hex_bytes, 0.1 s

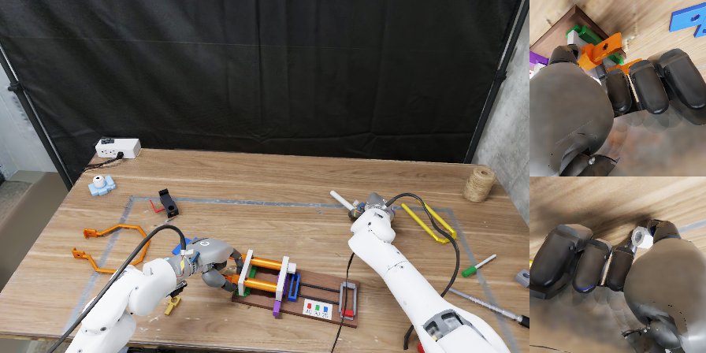R 296 823 767, -19 94 27, -85 -1 -53, 21, tips -70 -147 229, -68 -178 230, -31 -138 134, -12 -143 127, 7 -146 125. L -60 775 497, 31 95 -2, 18 -4 98, 25, tips -51 154 219, -52 189 220, -18 147 127, 0 152 117, 17 159 112. Camera 836, 1 66 75, 100 -1 0

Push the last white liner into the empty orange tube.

8038617447E87E27AFFFF800800800800800800800800800800800800800800800800800800800800800FFF800800800800800800800800800800800800800800800
